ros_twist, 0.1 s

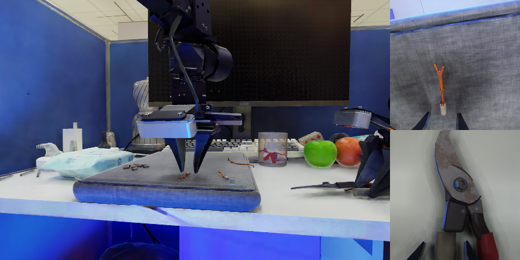R 358 -287 19, 7 57 -82, 99 -11 0, 28. L 371 -1 49, 5 -2 -100, 31 95 0, 23. Camera -35 -12 121, 100 1 -3, 1 -100 0

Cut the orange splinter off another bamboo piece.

right_twist: {linear: {x: 0.000, y: 0.000, z: 0.000}, angular: {x: 0.00, y: 0.00, z: 0.00}}
right_gripper: {position: 0.026}
left_twist: {linear: {x: 0.000, y: 0.000, z: 0.000}, angular: {x: 0.00, y: 0.00, z: 0.00}}
left_gripper: {position: 0.023}
